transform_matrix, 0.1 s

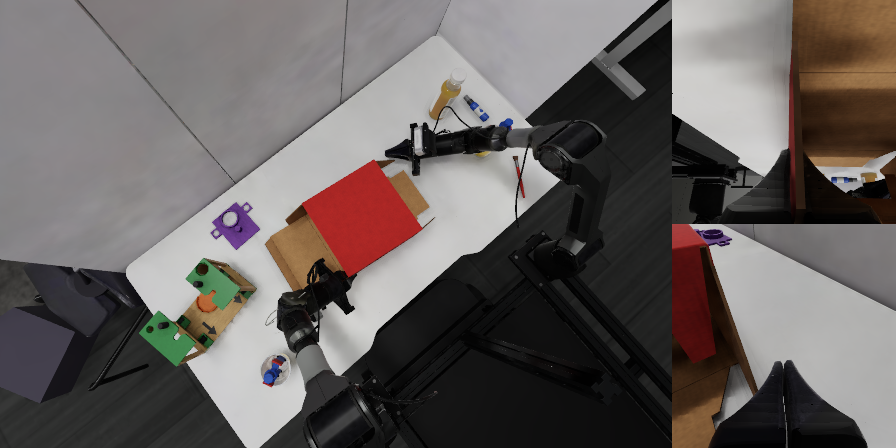R 483 -164 56, 57 71 -40, 78 -62 1, 0. L 283 142 79, -8 -69 -72, 99 -10 -2, 3. Camera 280 197 948, 15 -13 -98, -62 -78 1
right matrix: 0.241 0.783 0.573 0.483 0.322 -0.622 0.714 -0.164 0.916 0.013 -0.402 0.056; gripper: 0.000
left matrix: 0.063 0.995 -0.083 0.283 0.721 -0.102 -0.685 0.142 -0.690 -0.016 -0.723 0.079; gripper: 0.003

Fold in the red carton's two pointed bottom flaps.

right matrix: 0.253 0.782 0.569 0.471 0.322 -0.623 0.713 -0.159 0.912 0.003 -0.410 0.044
left matrix: 0.061 0.995 -0.082 0.283 0.721 -0.101 -0.685 0.142 -0.690 -0.018 -0.724 0.079; gripper: 0.000
